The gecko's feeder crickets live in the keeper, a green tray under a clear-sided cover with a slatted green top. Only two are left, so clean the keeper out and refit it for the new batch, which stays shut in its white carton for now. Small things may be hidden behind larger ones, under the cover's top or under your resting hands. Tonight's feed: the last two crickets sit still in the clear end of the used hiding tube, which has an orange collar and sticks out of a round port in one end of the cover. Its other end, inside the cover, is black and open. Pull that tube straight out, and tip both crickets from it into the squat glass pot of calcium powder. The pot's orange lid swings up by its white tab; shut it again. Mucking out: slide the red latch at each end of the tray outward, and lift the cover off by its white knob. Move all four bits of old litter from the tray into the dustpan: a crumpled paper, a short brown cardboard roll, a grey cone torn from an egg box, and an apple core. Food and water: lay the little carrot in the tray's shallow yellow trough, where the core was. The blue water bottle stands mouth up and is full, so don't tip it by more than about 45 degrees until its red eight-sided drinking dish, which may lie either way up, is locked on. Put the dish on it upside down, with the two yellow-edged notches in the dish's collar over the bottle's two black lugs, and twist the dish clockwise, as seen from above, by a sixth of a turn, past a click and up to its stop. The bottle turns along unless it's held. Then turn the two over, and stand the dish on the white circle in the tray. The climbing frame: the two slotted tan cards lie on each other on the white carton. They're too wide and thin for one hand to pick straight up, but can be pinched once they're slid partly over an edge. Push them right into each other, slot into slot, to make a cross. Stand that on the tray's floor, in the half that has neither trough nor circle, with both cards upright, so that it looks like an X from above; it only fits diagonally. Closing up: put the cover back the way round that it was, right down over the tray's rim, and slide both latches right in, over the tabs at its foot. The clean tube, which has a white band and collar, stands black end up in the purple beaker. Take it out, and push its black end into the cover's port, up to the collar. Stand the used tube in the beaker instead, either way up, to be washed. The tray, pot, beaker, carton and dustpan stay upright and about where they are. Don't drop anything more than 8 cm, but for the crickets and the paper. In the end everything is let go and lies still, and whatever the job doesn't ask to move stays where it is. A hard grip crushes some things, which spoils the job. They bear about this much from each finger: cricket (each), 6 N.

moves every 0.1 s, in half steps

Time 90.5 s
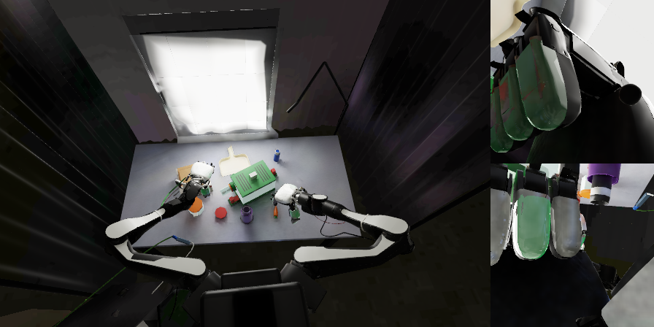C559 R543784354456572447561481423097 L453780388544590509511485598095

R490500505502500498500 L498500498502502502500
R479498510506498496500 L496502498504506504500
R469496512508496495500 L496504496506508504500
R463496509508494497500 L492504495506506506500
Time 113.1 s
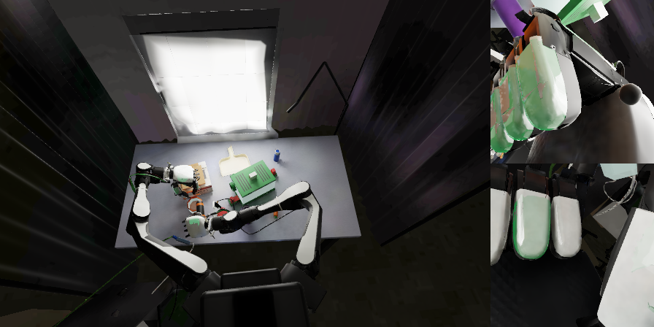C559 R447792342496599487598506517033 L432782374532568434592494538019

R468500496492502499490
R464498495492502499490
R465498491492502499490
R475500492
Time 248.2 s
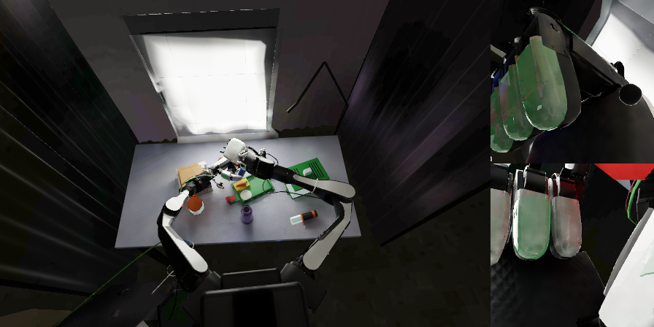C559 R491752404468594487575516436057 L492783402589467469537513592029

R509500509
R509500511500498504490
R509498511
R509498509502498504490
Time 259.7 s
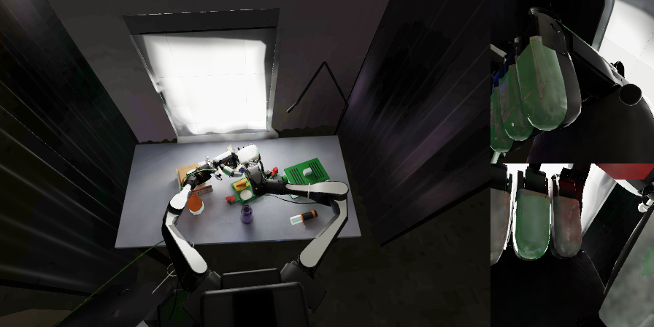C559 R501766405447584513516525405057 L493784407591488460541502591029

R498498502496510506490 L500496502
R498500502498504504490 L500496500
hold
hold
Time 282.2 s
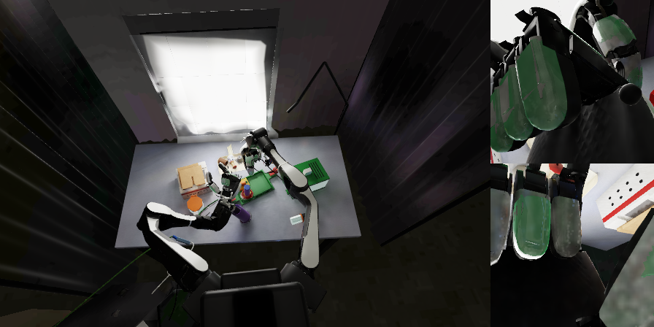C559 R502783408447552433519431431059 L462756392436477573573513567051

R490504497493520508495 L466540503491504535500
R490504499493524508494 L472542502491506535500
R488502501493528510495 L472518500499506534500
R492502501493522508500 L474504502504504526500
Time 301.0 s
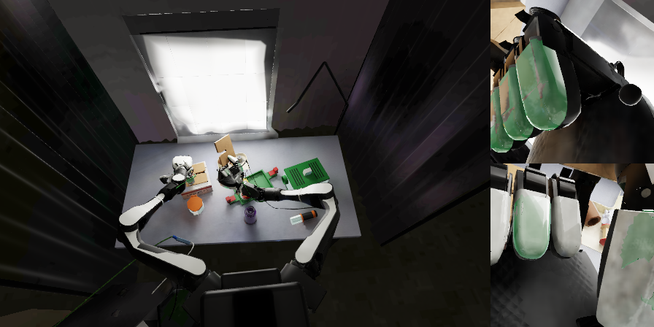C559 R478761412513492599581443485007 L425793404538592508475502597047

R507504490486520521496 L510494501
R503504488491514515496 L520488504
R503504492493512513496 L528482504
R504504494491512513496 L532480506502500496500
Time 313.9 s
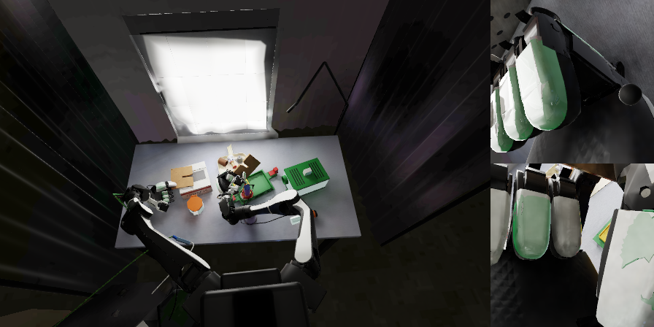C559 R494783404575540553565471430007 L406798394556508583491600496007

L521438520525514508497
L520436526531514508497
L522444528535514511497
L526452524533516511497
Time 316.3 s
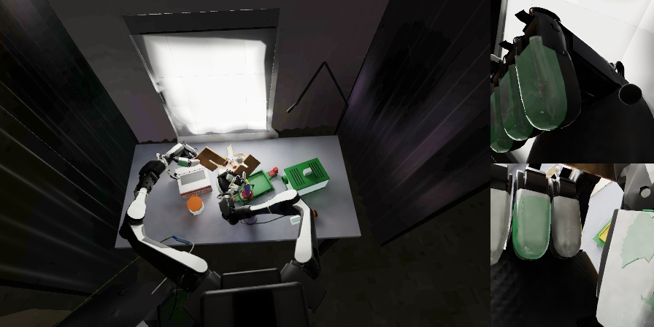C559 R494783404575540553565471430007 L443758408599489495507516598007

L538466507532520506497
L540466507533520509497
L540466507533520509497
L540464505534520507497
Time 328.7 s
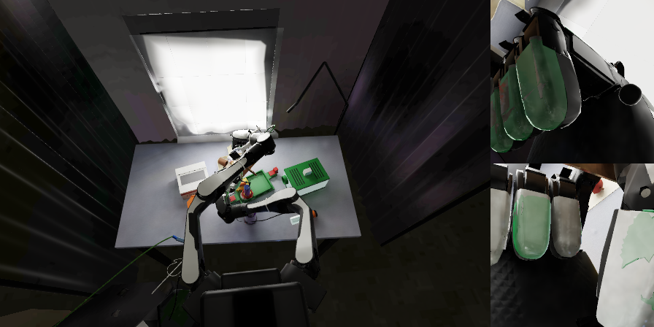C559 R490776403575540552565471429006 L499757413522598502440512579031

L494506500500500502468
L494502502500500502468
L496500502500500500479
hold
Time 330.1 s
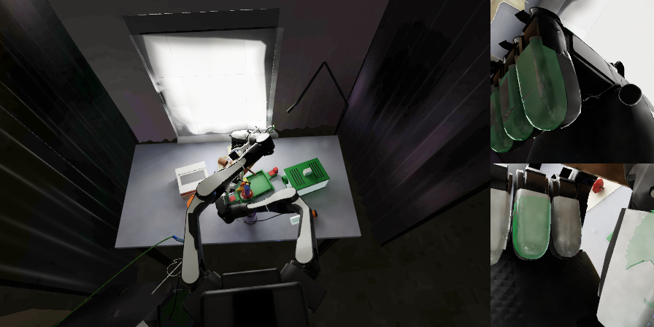C559 R490776403575540553565471430019 L498758413522598502439512579007

R485500481500496500514
R480500474498494500509
R476502470498492498507
R476504470498492498506
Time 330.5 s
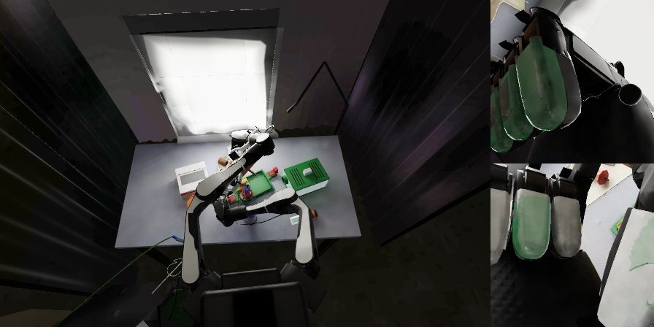C559 R487775400574540555567471431026 L498758413522598502439512579007

R480504474498494500505
R482496475498490498505
R484488475498486496505
R486486473496484498500
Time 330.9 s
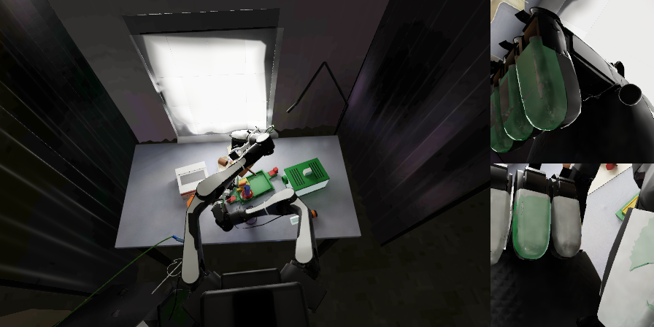C559 R483774394570539560571469437027 L498758413522598502439512579007

R490486475496484498500
R497490486498490498500
R497488486498488496500
R497482484498484494500
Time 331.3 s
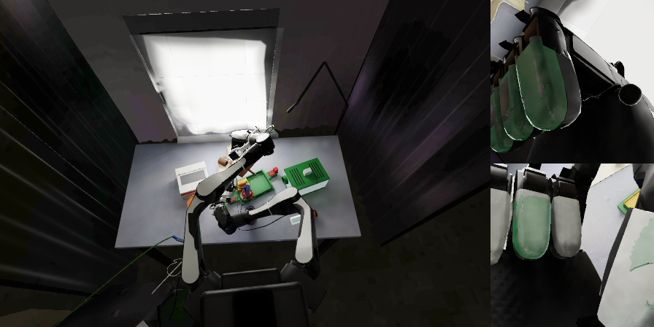C559 R481772391565538565576466444027 L498758413522598502439512579007

R498478480498482494500
R498478480498482494500
R501486488500490496500
R503486488500488494500
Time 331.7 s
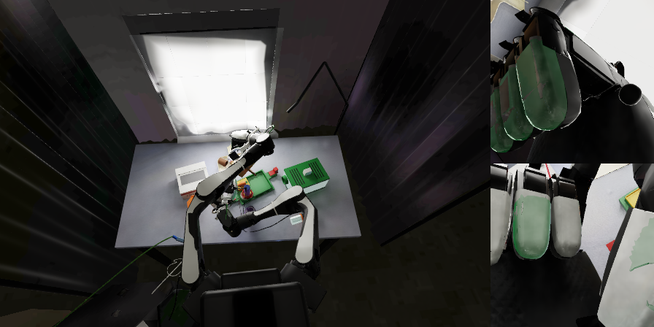C559 R481769387560536571579463452027 L498758413522598502439512579007

R501484482503482488500
R504480478503480486500
R503488484501486490500
R505486486501486490500
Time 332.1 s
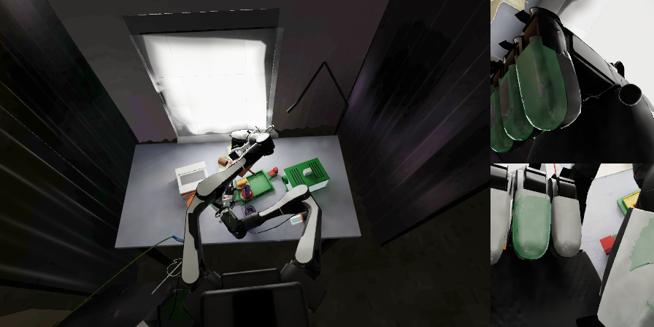C559 R480765384554529579581457460027 L498758413522598502439512579007

R505482484505482486500
R507478485507482485500
R509480485508480481500
R511478485510480479500
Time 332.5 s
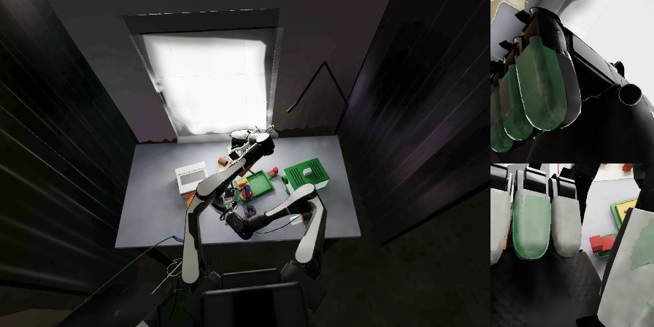C559 R480760381545518587580449468027 L498758413522598502439512579007

R513484489507486485500
R517484493510486481505
R517480491514480475505
R523480492516480471506
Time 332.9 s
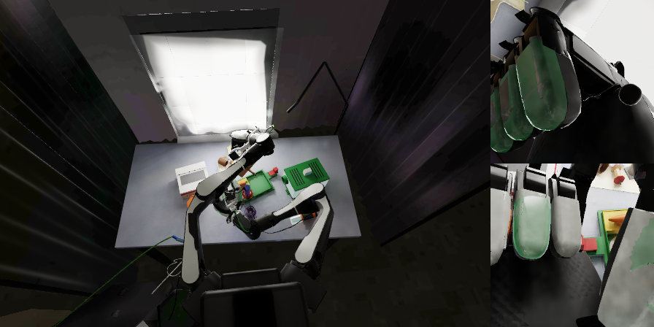C559 R481756378535503594575440474027 L498758413522598502439512579007

R526480496516482471505
R528482500518484471506
R530484500518486471506
R532488502520488469506
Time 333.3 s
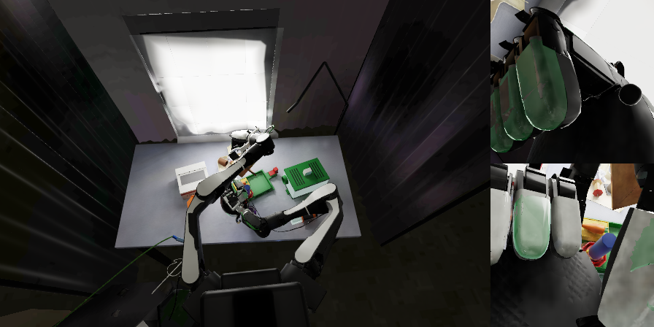C559 R485752377522484596565429473029 L498758413522598502439512579007

R530486502520488469506
R532488504520488469506
R532488506520488469506
R535490511520490469506
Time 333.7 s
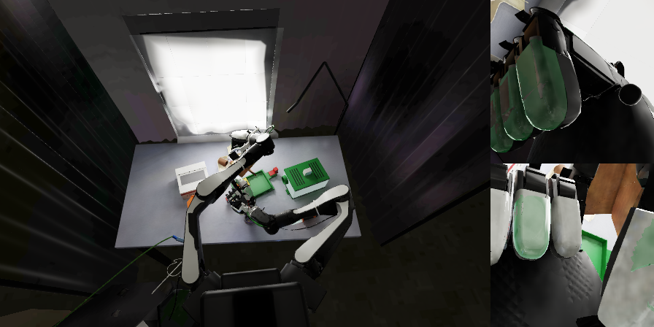C559 R488750377508468594554422469030 L498758413522598502439512579007

R537492511520492469506
R537492511522492470506
R535492511522492470506
R535492513523492468506
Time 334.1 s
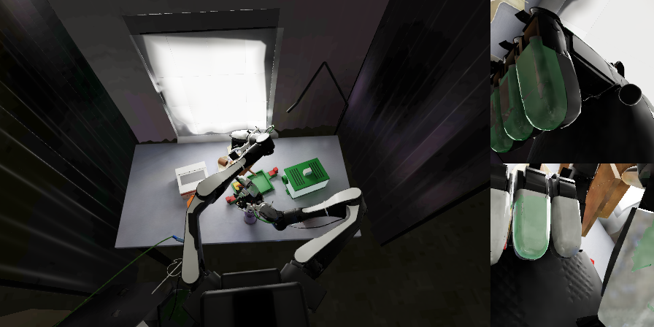C559 R493748378490452587537417458032 L498758413522598502439512579007

R537492513521492467505
R539492517520494469506
R540492521522494472506
R531492516515498483505
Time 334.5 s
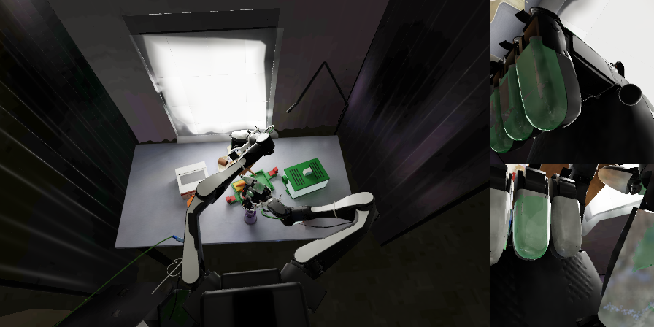C559 R498747379474444579524417449034 L498758413522598502439512579007

R529494514514496481506
R531498512518494471506
R537496517520492469506
R542496521522494470506
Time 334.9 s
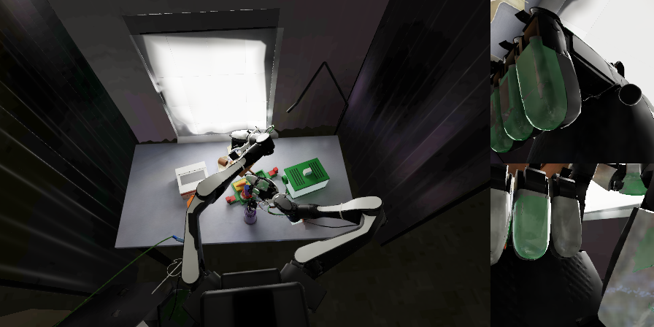C559 R502747380458441569512421440035 L498758413522598502439512579007

R533496517514498481505
R529496514513498483506
R529498512516494477506
R523498512512496481505
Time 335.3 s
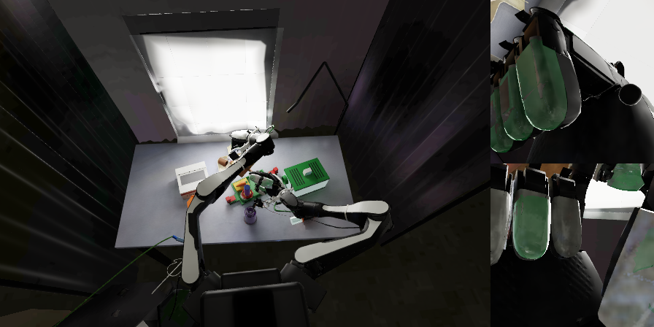C559 R507747382447441561504426433036 L498758413522598502439512579007

R531496516514498481506
R533498517516496477506
R529500514514496481505
R531498516514496481506
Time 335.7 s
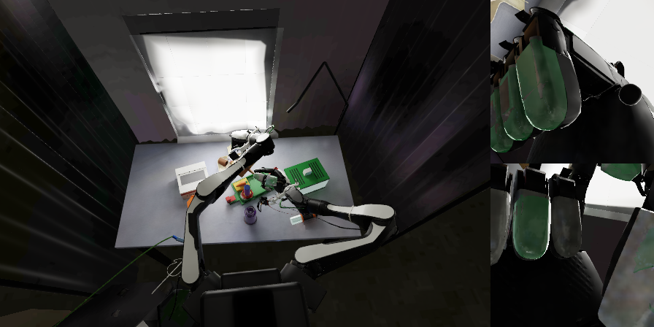C559 R511748384436444554496433426037 L498758413522598502439512579006

R529500512514494477506
R529498514512496481505
R531498516512496481506
R531502514514494477506
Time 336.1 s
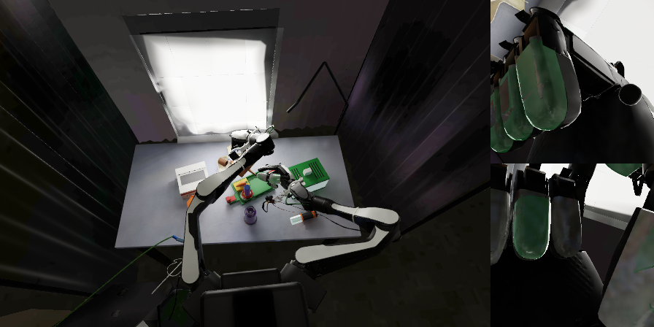C559 R515749386425451545491441420038 L498758413522598502439512579006

R531500514514494481505
R533500517514496481506
R533504515514494479506
R531502516512494479505
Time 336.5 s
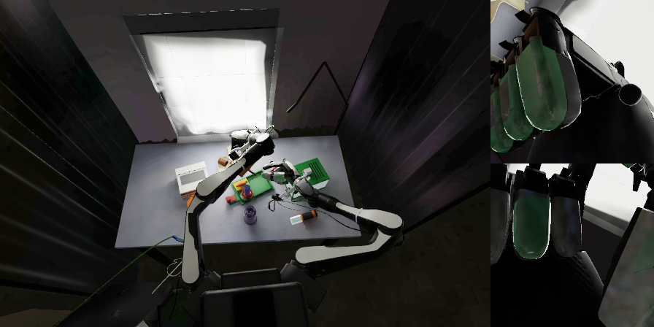C559 R521750388416459536487450414039 L498758413522598502439512579006

R531504514512494479505
R531500516511494483505
R533504515512492479505
R523500512507496489505
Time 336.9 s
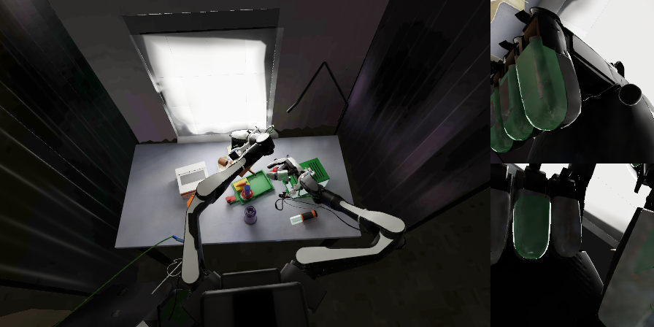C559 R526751390409469529485459410040 L498758413522598502439512579006

R523498512507498490505
R523506510509494483505
R527508512512492479505
R523502512507496489505
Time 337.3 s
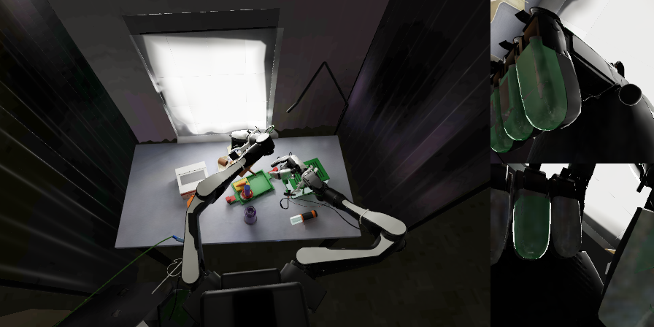C559 R529752391406477524485466407040 L498758413522598502439512579006

R523502512507496489500 L506508496502508506497
R525506510509494483500 L515514493503516510497
R529508512512494481500 L521520490503522512497
R523504510507496487500 L517516491501516508497
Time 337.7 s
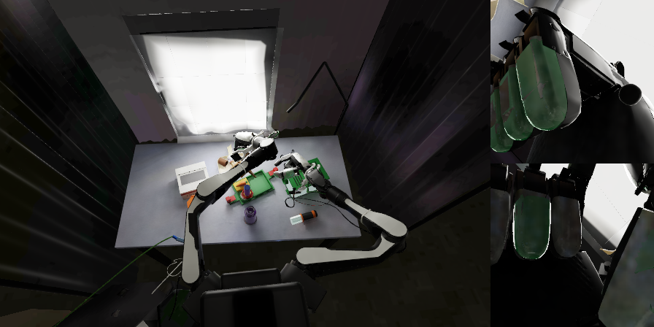C559 R534754393402488518486474405040 L501761412516599502447506584006

R521506510507494487500 L515516493503514508497
R521504510507494487500 L515516493503516510497
R527508512510492481500 L521518488503520512497
R523506512507494485500 L523518488501518510497
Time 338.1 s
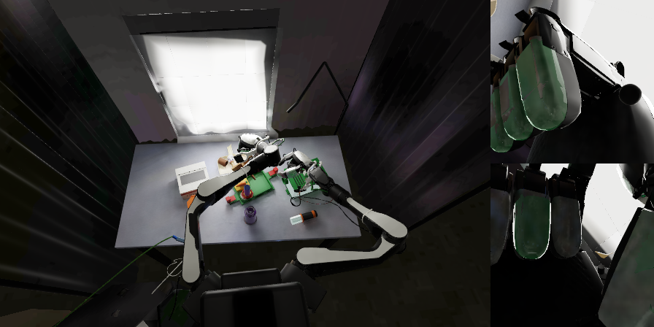C559 R538756395401498512488481403040 L503763411509599504455501589006

R521506512505494486500 L523520488501516508497
R521508510505494486500 L523518488503516510497
R521508510507494485500 L527520486503520510497
R521508510507494485500 L529518486503520510497
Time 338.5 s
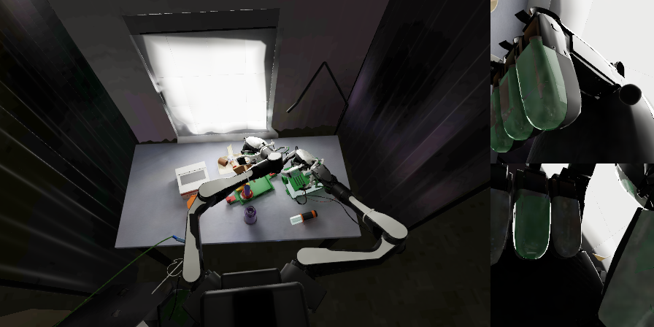C559 R543758396401509508490486401040 L506766409503600505465496593006

R521508510507492485500 L529520486501518510497
R521510510507492485500 L529520486503518510497
R523510510507492485500 L531520486503518510497
R521512510505492484500 L529520484501518510497
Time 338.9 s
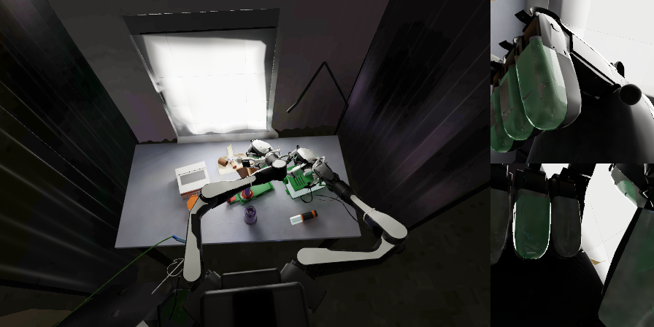C559 R546759398402518504494491401040 L510769408498600507474492596006

R523512510505492482500 L529520484501518510497
R523512510505490482500 L529520484503520510497
R523512510505490482500 L531520484503520510497
R519512510505492484500 L527518486501518510497
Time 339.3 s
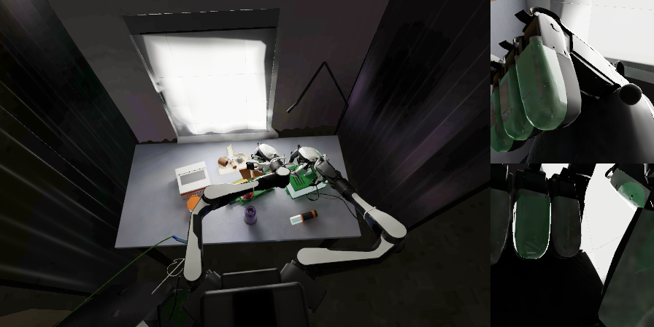C559 R552762400405532499500497400040 L515773405491599510487489599006

R519512510505492484500 L525516488501518510497
R521514508505490482500 L523516488503518510497
R523516508505490482500 L523518488503518510497
R521514508505492484500 L523518486501518508497
